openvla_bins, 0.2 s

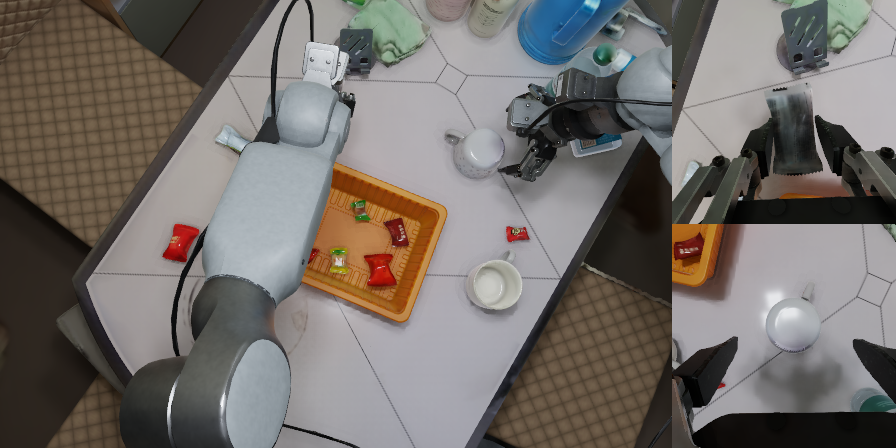R 266 -131 1025, -36 7 93, 14 -98 13, 100. L -13 -204 1031, 6 -27 96, 98 21 -1, 37. Camera 1110, 2 -13 -99

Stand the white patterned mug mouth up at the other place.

128 128 128 128 128 128 255 129 128 128 128 128 128 80
